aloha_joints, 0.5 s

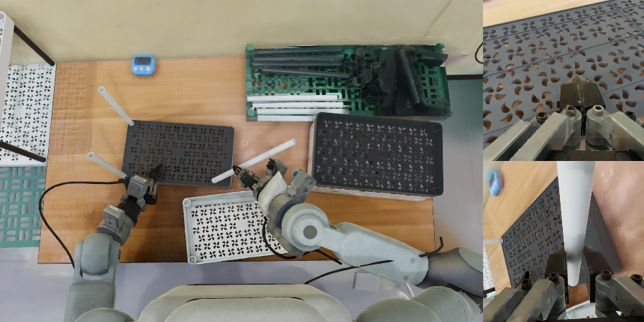R joints -45 44 -30 133 113 16 55, 355 13 106, 54 48 -69, -31 -65 -69, 14. L joints 102 -69 -42 -117 -11 14 26, 379 227 38, 80 -37 -47, -42 -91 -1, 0. Camera 154 3 1104, 22 0 -98, -1 -100 0
[1.774, -1.207, -0.731, -2.037, -0.198, 0.252, 0.452, 0.00, -0.781, 0.765, -0.527, 2.321, 1.969, 0.274, 0.956, 0.13]

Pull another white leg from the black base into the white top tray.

[1.774, -1.207, -0.731, -2.037, -0.198, 0.252, 0.452, 0.00, -1.216, 0.726, -0.418, 2.288, 2.251, 0.362, 0.414, 0.00]
